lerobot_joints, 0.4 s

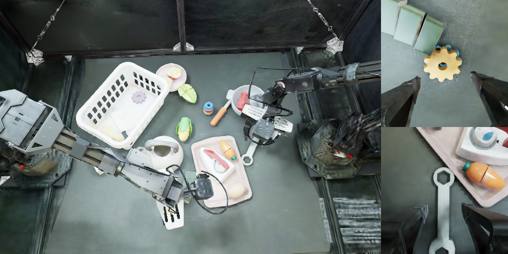R joints -29 -11 54 36 49 -114, 19 -225 46, -38 24 -89, 47 88 4, 47. L joints -22 27 -5 0 68 -34, -171 47 56, 1 0 -100, -98 -21 -1, 59. Camera -317 -25 862, 44 0 -90, -3 -100 -2
{"right_j1.pos": -28.6, "right_j2.pos": -11.4, "right_j3.pos": 54.5, "right_j4.pos": 36.2, "right_j5.pos": 49.4, "right_j6.pos": -114.3, "right_grip.pos": 79, "left_j1.pos": -21.5, "left_j2.pos": 26.9, "left_j3.pos": -4.7, "left_j4.pos": 0.2, "left_j5.pos": 68.0, "left_j6.pos": -34.3, "left_grip.pos": 99}

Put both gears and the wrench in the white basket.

{"right_j1.pos": -24.8, "right_j2.pos": -5.6, "right_j3.pos": 56.8, "right_j4.pos": 41.6, "right_j5.pos": 42.1, "right_j6.pos": -118.2, "right_grip.pos": 78, "left_j1.pos": -21.6, "left_j2.pos": 28.0, "left_j3.pos": -3.2, "left_j4.pos": 0.3, "left_j5.pos": 66.1, "left_j6.pos": -33.0, "left_grip.pos": 99}
